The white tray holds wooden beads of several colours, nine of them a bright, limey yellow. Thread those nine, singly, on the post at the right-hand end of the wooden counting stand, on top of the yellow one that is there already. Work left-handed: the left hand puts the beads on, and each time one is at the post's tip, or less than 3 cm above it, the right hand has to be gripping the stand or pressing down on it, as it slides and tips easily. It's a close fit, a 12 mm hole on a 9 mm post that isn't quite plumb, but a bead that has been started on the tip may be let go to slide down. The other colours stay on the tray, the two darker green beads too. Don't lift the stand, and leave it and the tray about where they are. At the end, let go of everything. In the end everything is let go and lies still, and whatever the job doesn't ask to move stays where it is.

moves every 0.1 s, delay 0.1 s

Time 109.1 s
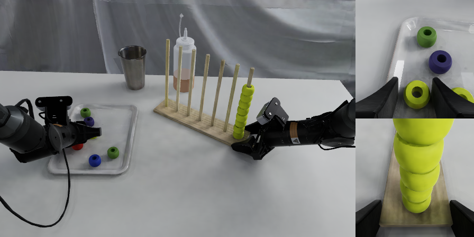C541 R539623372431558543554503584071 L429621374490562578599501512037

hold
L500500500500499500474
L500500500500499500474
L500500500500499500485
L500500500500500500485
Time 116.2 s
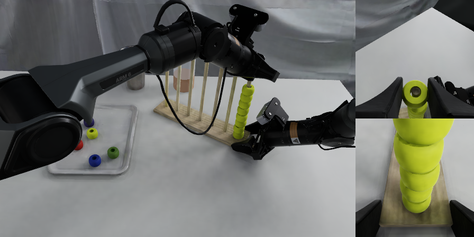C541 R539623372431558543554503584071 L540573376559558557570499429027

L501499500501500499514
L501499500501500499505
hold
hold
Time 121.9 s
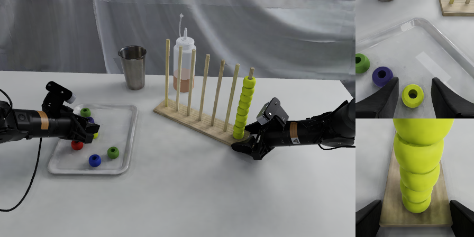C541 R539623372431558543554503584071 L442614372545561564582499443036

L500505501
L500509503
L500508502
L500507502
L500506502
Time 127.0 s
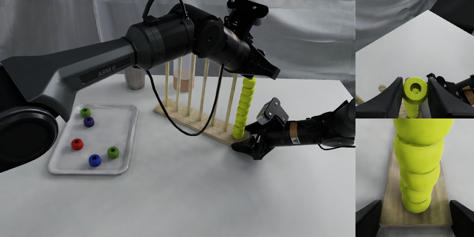C541 R539623372431558543554503584071 L538568372560557557569499428027

L502494510
L502495509
L501496508
L500496505
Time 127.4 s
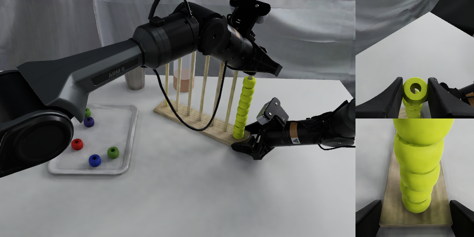C541 R539623372431558543554503584071 L540568375559556557570499428027

L499495503
L498494502
L498493501
L498493501
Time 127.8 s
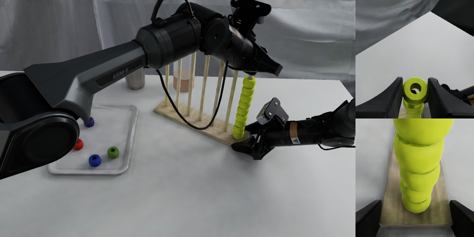C541 R539623372431558543554503584071 L540568375559557557570499428027

L498494501
L498495501
L498497501
L499497500
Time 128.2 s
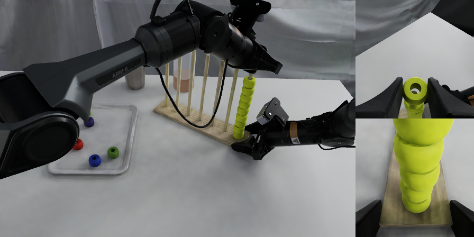C541 R539623372431558543554503584071 L540568375559557557570500428027

L500497500
L500497499
hold
hold
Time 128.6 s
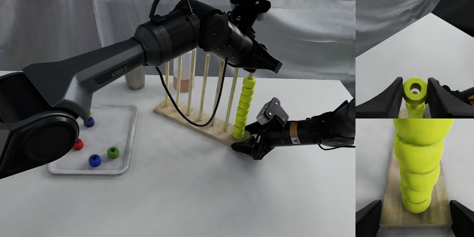C541 R539623372431558543554503584071 L539567375559556558570500428027

hold
L500502500
L501504501
L501507501
L501508501
L501510501
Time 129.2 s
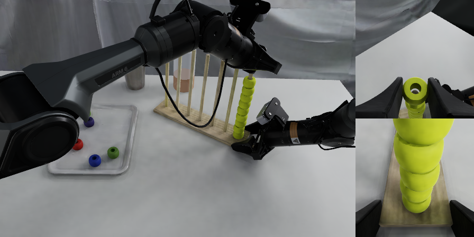C541 R539623372431558543554503584071 L539569375559557557570500429027

L501509501
L501508501
L501506500
L501502500
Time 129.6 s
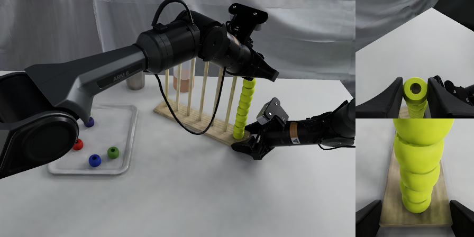C541 R539623372431558543554503584071 L539572376559557557570500429027

hold
hold
hold
hold
hold
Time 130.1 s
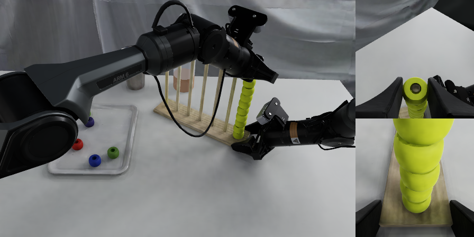C541 R539623372431558543554503584071 L539573376559557557570500428027

hold
hold
L501499500500499500514
L500499500500499500505
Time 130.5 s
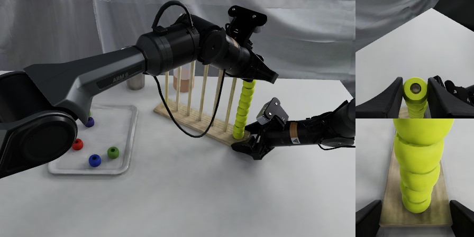C541 R539623372431558543554503584071 L539573376559557557570500428030

hold
hold
hold
hold
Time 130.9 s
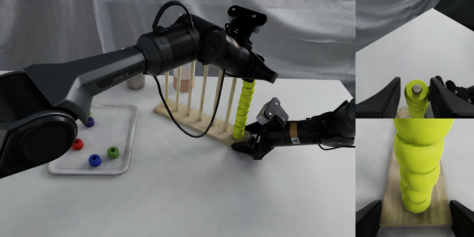C541 R539623372431558543554503584071 L539573376559557558570500429032

hold
L496492496
L492485491
L483480483500500500505
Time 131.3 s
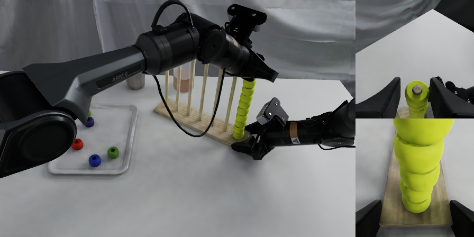C541 R539623372431558543554503584071 L539570375559556558571500429032

L477479477499500501505
L476483477
R500500500500500500529 L476483476
R500500500500500500529 L474484475
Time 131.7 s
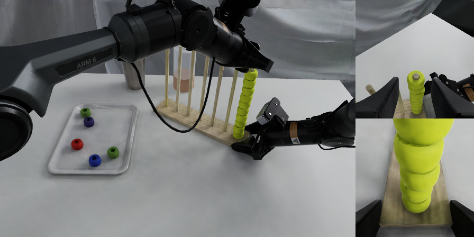C541 R539623372431558543554503584075 L532562369559556559571500429036

R500500500500500500519 L476486477
R502498499 L484492486
R503497498 L492500494
R511489492 L497507498
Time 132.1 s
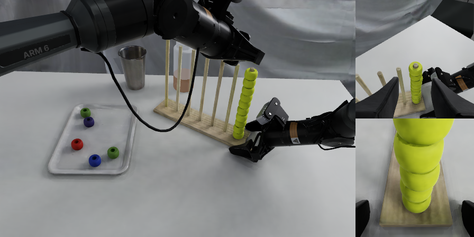C541 R539623372431558543554503584098 L526555363560554559570500429036

R518483488 L498510499
R518482489 L498509499
R515482490 L498509499
R512483490500501502500 L499507499
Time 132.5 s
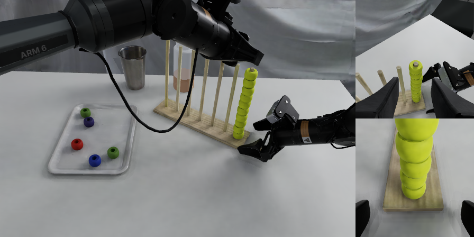C541 R545619369432559543555502584098 L525556362559555559571500429036

R510484490 L499504500
R508486491500501502500 L500502500
R506488492500501501500
R505489493
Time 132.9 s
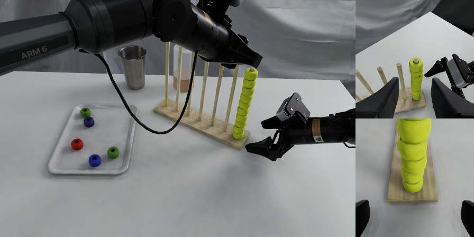C541 R548615367432558545556502583098 L525557362559556558571500429036

R505490494501501501500
R505490494
R505490494
R503491496500501501500
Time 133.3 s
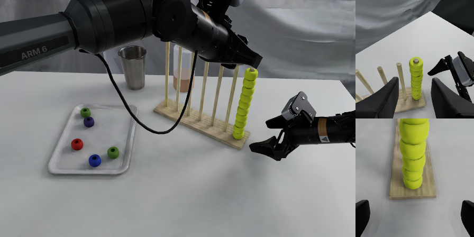C541 R550613366433558546558502582098 L525557362559556558571500429036

R501493497
R500495497
R500497497
R500497497
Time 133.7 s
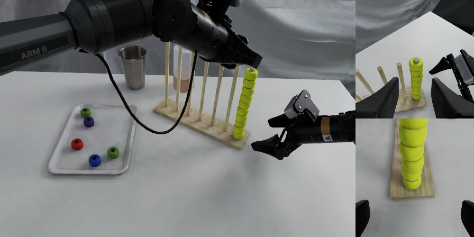C541 R550612366433558546558502581098 L525557362559556558571500429036

R500497498
R500497499
R499498499
R499498499
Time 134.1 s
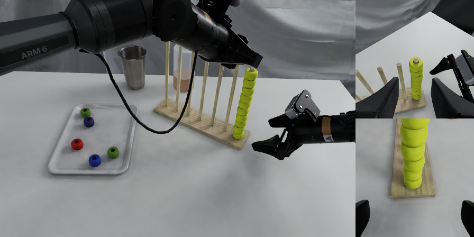C541 R550612365433558546558502581098 L525557362559556558571500429036

hold
hold
hold
hold
